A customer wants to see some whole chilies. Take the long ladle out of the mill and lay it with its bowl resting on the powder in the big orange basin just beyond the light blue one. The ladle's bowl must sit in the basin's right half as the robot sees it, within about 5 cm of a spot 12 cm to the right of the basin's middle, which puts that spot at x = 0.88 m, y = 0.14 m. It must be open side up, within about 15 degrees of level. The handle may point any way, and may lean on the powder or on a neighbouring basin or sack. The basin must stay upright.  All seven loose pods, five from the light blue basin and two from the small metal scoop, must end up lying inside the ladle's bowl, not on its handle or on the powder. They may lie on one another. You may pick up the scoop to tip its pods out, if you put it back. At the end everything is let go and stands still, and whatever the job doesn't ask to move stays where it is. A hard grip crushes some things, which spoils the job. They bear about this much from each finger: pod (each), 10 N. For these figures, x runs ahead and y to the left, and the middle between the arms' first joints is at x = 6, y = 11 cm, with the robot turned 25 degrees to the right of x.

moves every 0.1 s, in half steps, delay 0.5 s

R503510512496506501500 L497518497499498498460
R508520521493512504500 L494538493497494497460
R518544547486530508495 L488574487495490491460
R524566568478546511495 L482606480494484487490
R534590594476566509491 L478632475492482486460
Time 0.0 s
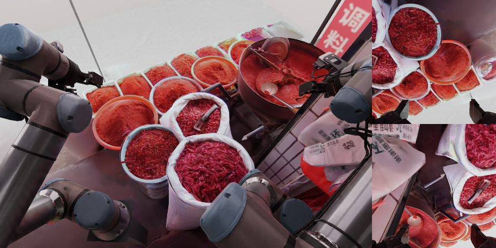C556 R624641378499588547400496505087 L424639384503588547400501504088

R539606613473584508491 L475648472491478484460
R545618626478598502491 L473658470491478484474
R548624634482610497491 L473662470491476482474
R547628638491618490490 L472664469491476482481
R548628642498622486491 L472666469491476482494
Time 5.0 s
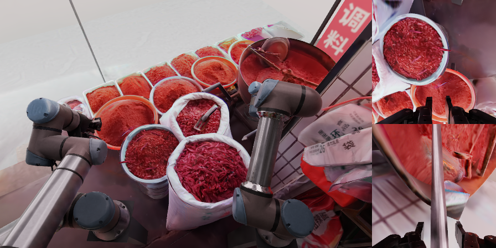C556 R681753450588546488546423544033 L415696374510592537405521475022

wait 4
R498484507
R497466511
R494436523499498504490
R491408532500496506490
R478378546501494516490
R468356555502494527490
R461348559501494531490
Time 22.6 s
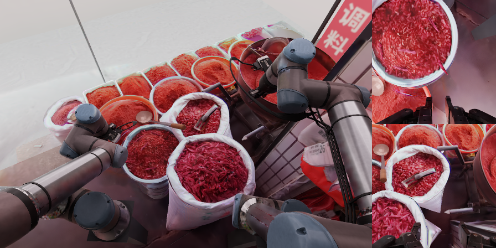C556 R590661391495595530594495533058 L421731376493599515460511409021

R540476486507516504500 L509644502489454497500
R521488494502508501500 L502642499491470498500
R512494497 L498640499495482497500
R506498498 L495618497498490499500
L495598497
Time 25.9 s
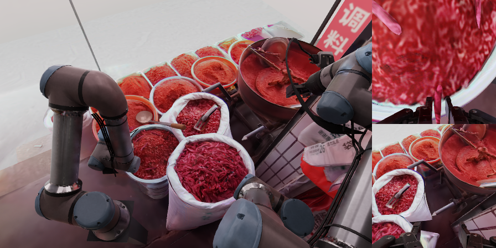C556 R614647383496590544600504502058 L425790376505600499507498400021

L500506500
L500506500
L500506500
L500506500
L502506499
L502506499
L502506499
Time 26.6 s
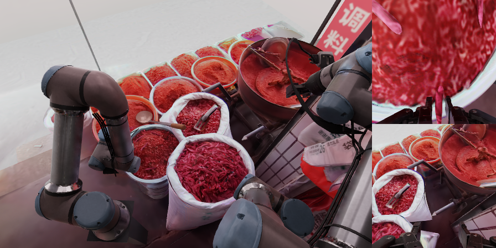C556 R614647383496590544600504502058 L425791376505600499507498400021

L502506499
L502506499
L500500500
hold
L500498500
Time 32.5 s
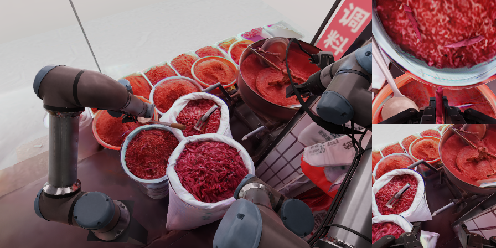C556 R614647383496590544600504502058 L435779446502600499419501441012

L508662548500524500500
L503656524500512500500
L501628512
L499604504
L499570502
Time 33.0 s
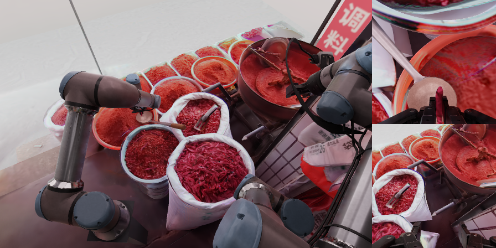C556 R614647383496590544600504502058 L438794469500600500404500474012

L498544501
L500526500
L500514500
L500508500
L500506500
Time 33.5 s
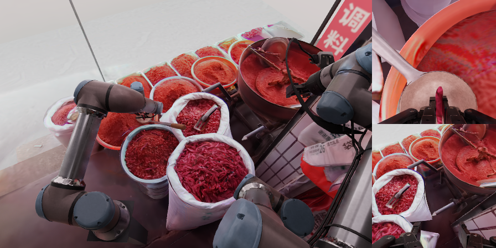C556 R614647383496590544600504502058 L439816473500600500402500481012

L500504500
hold
hold
hold
hold
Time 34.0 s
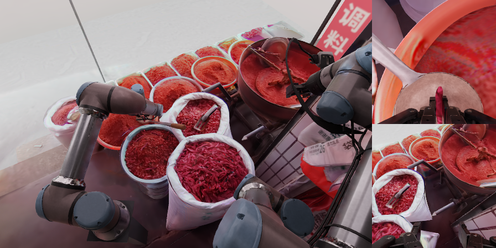C556 R614647383496590544600504502058 L439819473500600500402500481012

hold
L500500500500500500510
L500500500500500500510
L500500500500500500510
L500500500500500500510
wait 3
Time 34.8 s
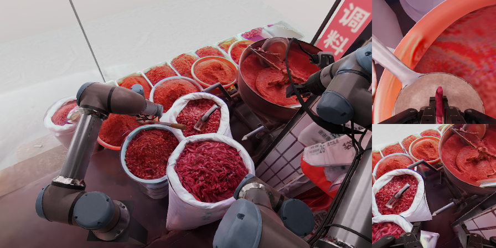C556 R614647383496590544600504502058 L439820473500600500402500481012

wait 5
L500482500
L500464500
L500424500
L500388500
L502350491500504500500
L503320482501508502500
L511310451503522503500
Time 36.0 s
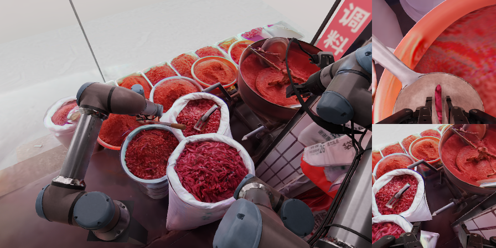C556 R614647383496590544600504502058 L439819473500600500402500481022

L519308424506536505500
L529326385507552508500
L536342358509564510500
L540368332509574510500
L544388316510580512500
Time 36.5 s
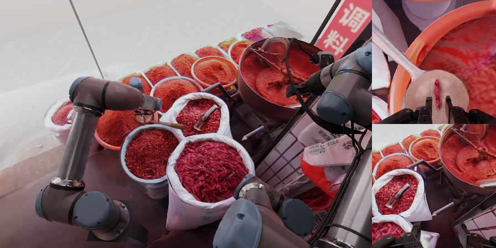C556 R614647383496590544600504502058 L439799472500600500401500483022

L546418301510584512500
L548440292510584512500
L548460286510584512500
L549472283510584512500
L549480282512584511500
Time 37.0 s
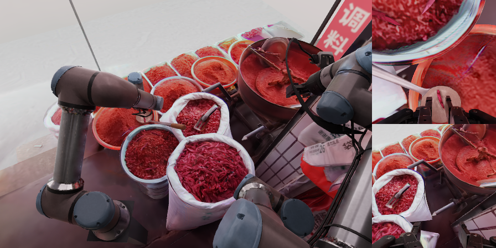C556 R614647383496590544600504502058 L444775453496600504401496513022

L549482282512582511500
L549484282512582511500
L549484282512582511500
L549488283510582512500
L547490284510582512500
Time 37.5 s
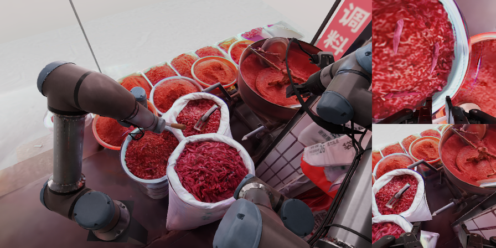C556 R614647383496590544600504502058 L452768422494599512417488554022

L542502302510576512500
L538514322509570510500
L528520361509556508500
L521522392506544507500
L513516432504530505500
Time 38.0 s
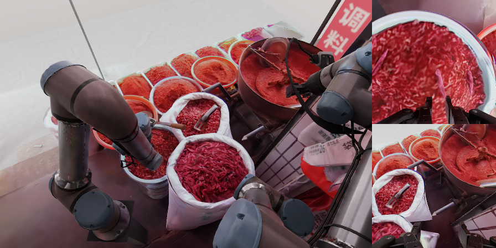C556 R614647383496590544600504502058 L460766389495598520447481583022

L507510458503518503500
L504504478501510502500
L501502489
L501500496
hold
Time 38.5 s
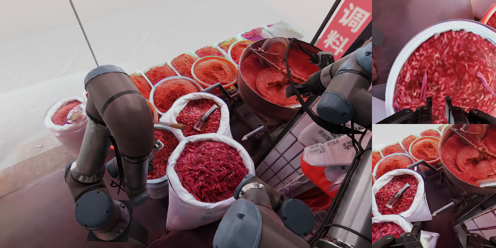C556 R614647383496590544600504502058 L465769366497597525476475594022

hold
hold
L496518501
L494534502498502499500
L491566505495504497500
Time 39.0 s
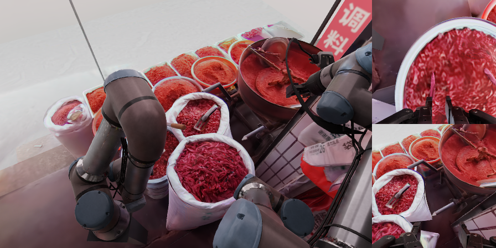C556 R614647383496590544600504502058 L466769363498597525481475595022

L488590508493506496500
L488594510493506496500
L491590511495504497500
L495570510
L496552509
L498532507
L499520504
L499510504
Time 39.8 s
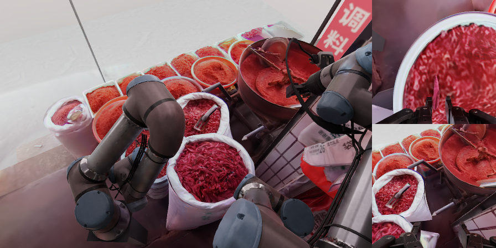C556 R614647383496590544600504502058 L464780364500597522483478596022

L501506502
hold
hold
L501500502500500500489
L501500502500500500489
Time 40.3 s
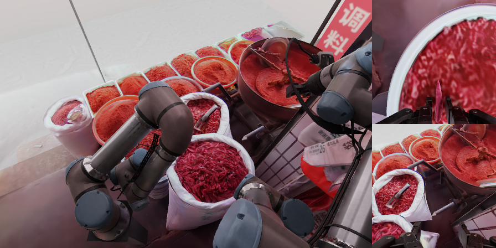C556 R614647383496590544600504502058 L464786365500598522484478596022

L501500502500500500489
hold
hold
hold
hold
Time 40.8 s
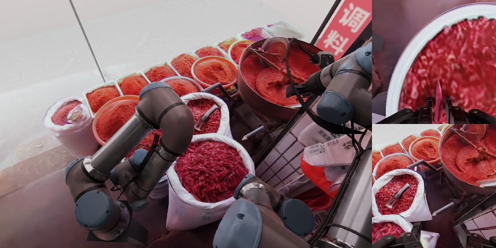C556 R614647383496590544600504502058 L464787365500598522484478596022

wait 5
L499498498
L499494498
L498480494
L500464492
L499448488
L500434485
L499430484
L499430484
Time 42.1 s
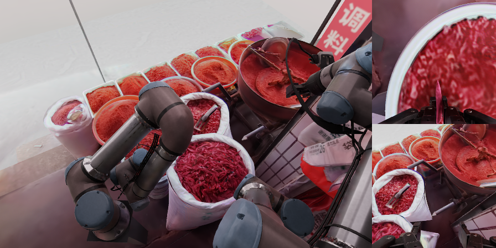C556 R614647383496590544600504502058 L464786365500598522484478596011

L499448488
L498466492
L498480494
L499490496
L499496498
